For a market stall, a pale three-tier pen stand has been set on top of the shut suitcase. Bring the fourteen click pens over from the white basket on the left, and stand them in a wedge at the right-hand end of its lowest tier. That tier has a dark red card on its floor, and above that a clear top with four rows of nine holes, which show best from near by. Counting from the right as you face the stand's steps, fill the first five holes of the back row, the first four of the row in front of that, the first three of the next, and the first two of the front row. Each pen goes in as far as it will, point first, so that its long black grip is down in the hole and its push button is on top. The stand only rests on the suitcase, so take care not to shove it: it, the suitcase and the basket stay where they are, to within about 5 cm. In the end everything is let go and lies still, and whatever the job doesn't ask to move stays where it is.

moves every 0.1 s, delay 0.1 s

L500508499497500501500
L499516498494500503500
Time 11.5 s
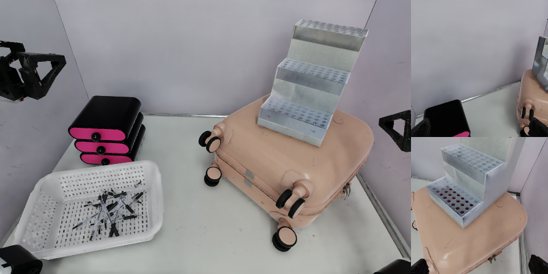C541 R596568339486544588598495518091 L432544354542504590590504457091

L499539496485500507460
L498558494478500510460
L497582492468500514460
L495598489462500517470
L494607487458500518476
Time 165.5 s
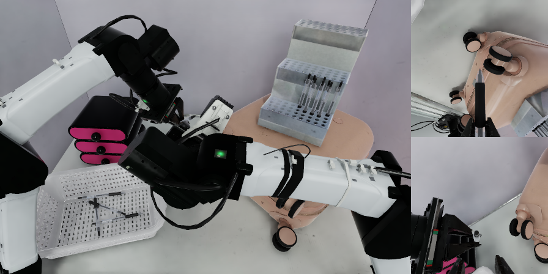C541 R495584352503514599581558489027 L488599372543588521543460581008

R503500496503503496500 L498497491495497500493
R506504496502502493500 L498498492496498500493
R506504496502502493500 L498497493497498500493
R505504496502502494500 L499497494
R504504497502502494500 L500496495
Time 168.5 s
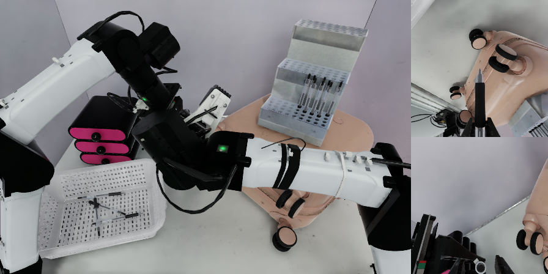C541 R495583361504512599581558490027 L488598369542589518539464585008

R497507500
R497507500
R497506500
R497506500
R497505500
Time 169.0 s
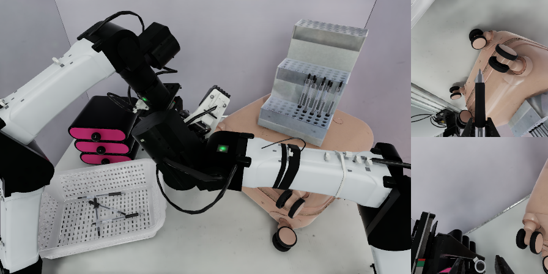C541 R495584361504512599582557490027 L488598369542589518539464585008

R497504500
R498502500
hold
R501498499
R501498499
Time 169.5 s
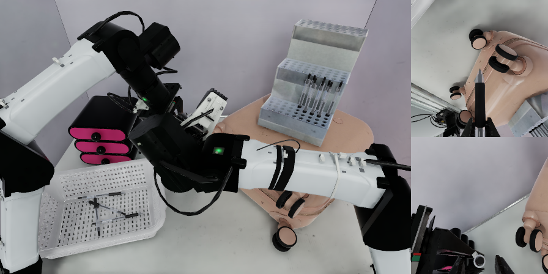C541 R494585361504512599582556490027 L488598369542589518539464585008

R501498500
R502498500
R502498500
R501498500
R501498500
R501498500
R502498501
R503497503
R503498503501501500473
R502498502501500500473
R503498502501500499485
R503499502500500499492
R503498502500500499492
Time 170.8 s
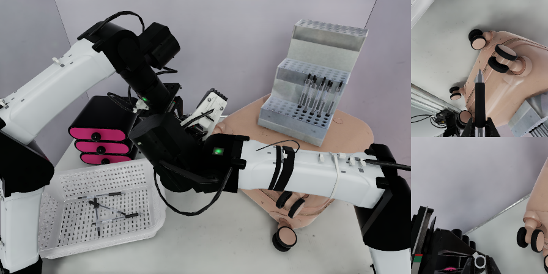C541 R494585361504512599581557490009 L487598370542589519539464585008

R503498502500500499492
R503498501
R503498501
R503499501 L499498499500500500516
R503499501 L498495498500500500516
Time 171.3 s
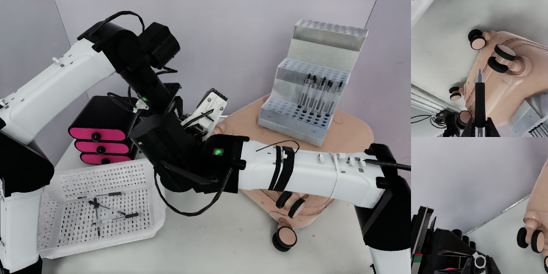C541 R494585361504511599582557490009 L488598370542589519539464585008

R506493501 L494490496500501500514
R509487500 L491485495500502500500
R526474499497498497492 L485489494504507503500
R542465499495497492492 L480497494507513506500
R566460500490494484492 L471514493513523513500
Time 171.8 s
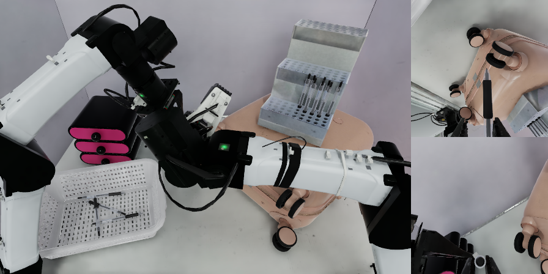C541 R498582362505512599583555489009 L487596369542589519541463583022

R582458501486492478492 L465517493520531515500
R590465501482488472492 L458518497527542517500
R589474500480485469492 L455517502532549518500
R584490500479482467492 L455521506533555521500
R579500499478479467492 L455527508533558524500
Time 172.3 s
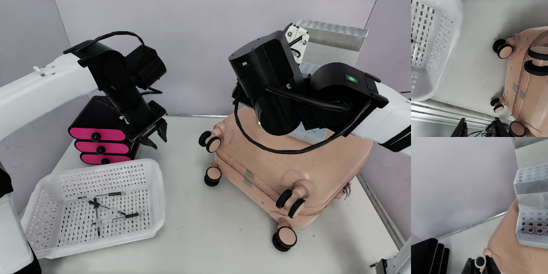C541 R534560364502524597592537488009 L473609362530594516577466554022

R573510499479477470492 L456529508531560527500
R569515498481476473492 L456529509529561528500
R558519498483476477492 L455528509526562529500
R546518499486476482492 L455528510523563530500
R531518506488478487492 L455528509520562531500
